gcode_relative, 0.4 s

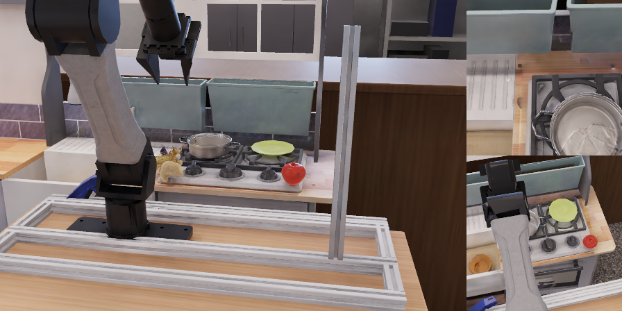R 269 2 197, 66 1 -75, 0 -100 -2, 57. Camera -677 -299 379, 93 17 -33, 18 -98 0

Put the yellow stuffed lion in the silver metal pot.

G91 G1 X-64.3 Y3.0 Z-42.9 A-0.5 B8.5 C0.3 S57.7
